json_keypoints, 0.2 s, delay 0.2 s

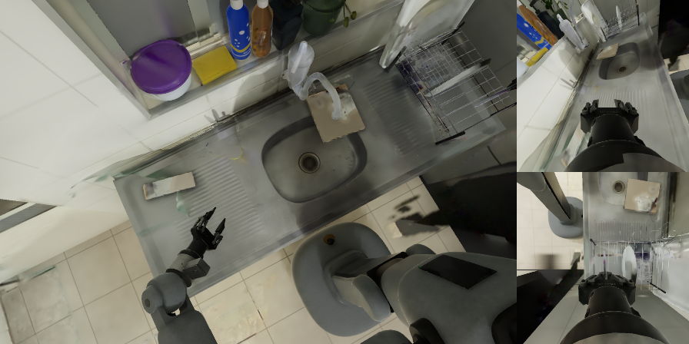R 382 -556 267, 1 3 -100, 100 -1 1, 8. L 456 423 143, 46 -62 -63, -87 -19 -45, 49. Camera 362 340 1076, 17 -10 -98, -46 -89 1
{"right": {"points": [380.1, -560.3, 386.7, 367.6, -556.1, 266.6, 396.0, -556.3, 267.0]}, "left": {"points": [400.3, 497.2, 218.4, 425.8, 416.0, 127.1, 485.8, 429.4, 157.9]}}

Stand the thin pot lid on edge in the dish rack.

{"right": {"points": [378.5, -559.6, 324.8, 369.3, -555.2, 204.8, 389.3, -555.3, 204.9]}, "left": {"points": [400.3, 497.2, 218.1, 425.3, 415.8, 126.6, 486.2, 429.3, 157.9]}}
